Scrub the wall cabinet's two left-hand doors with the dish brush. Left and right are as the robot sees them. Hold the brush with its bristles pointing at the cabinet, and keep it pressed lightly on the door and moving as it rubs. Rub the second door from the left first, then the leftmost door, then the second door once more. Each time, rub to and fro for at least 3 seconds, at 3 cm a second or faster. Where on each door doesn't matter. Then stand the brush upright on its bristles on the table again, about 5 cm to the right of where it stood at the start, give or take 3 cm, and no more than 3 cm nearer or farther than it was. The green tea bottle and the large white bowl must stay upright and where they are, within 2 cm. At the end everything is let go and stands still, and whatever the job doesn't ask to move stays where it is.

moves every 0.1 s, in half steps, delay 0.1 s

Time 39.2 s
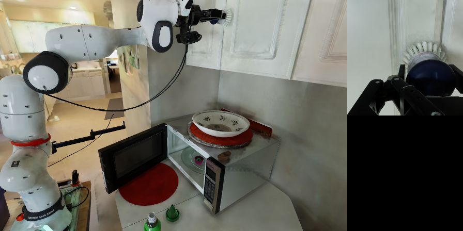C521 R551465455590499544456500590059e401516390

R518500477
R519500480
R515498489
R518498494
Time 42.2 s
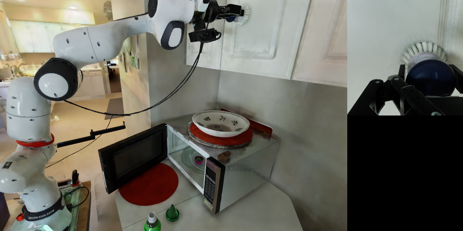C521 R564465440589500545455500589059e410520388

R528502464
R528502464
R528504464
R528504464
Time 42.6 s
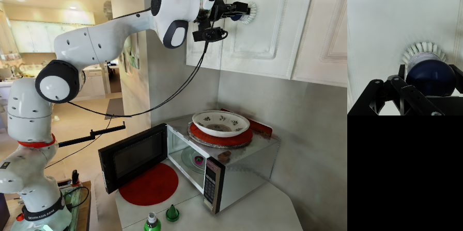C521 R567465434589500545455500589059e413521387

R504504495
R481504524
R469504548
R464504554
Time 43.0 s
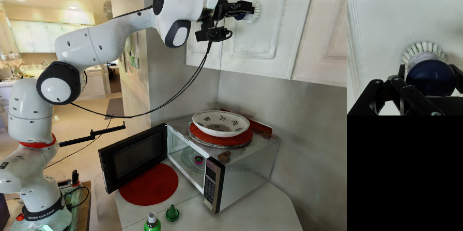C521 R569465431589500545455500589059e414522386

R464508554
R465514551
R469516548
R470518544500504504490
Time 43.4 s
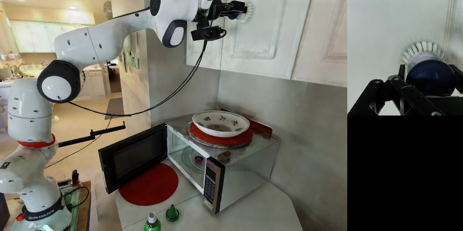C521 R565463439588498547453501588059e412521388

R469518541500504504490
R469520541500504504490
R469520541500504504490
R469520543500504504490
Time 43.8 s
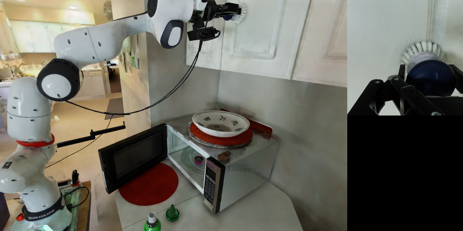C521 R562463446588499547453501588059e410520389

R493518512500504504490
R517518481500504504490
R526518459500506504490
R533516449
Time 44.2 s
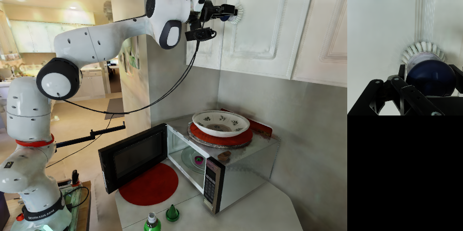C521 R560463448588499547453501588059e410520390

R532514451
R532510455
R530508461
R529506462
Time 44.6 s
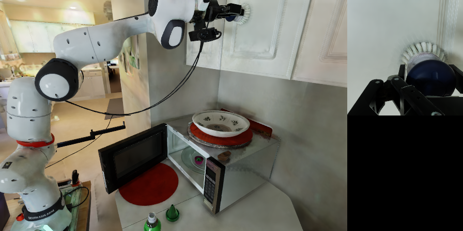C521 R564464440589501545455500589059e411520388

R528504464
R529504462
R529504462
R529504462
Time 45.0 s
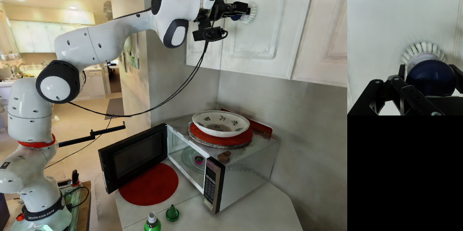C521 R567465434589501545455500589059e413521387

R505504493
R481504524
R469504548
R465504557
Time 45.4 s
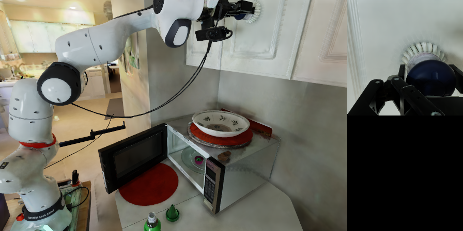C521 R569464431589500546454500589059e414522386

R466508555
R467514551
R470518546
R469518543
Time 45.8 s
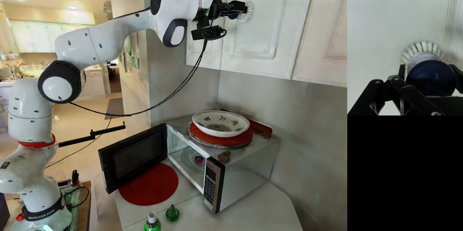C521 R565463439588499547453501588059e413521388

R468520545
R467520547
R470520544
R473518538
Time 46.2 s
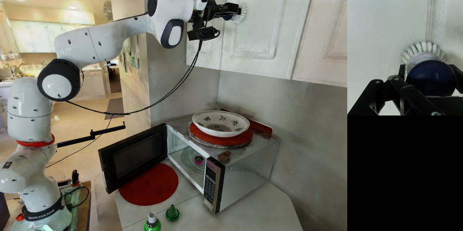C521 R562463446588499547453501588059e411520389

R477518527
R478518517
R476518510
R474518504
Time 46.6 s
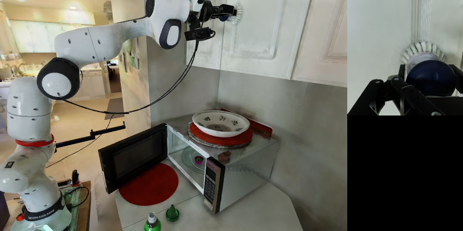C521 R559463450588500547453501588059e409520390

R471518503
R469516502
R470514498
R475512494
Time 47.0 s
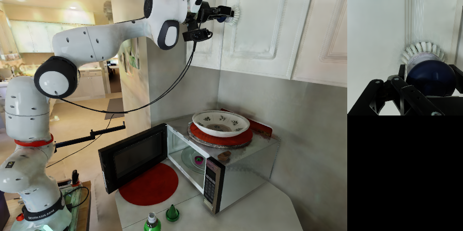C521 R557464452588500547453501588059e407519390

R481510490
R483510488
R485510489
R487510490
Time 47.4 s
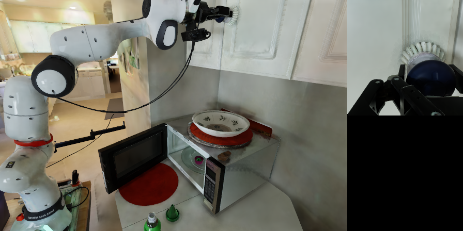C521 R556464452588500547453501588059e406518390

R487514495
R493518497
R498520499
R502518501
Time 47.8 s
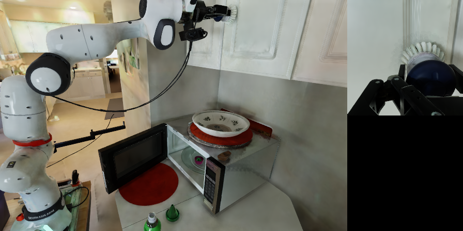C521 R554463451589499546454500589059e403517389

R504510502
R504504502
R503498503
R501494503
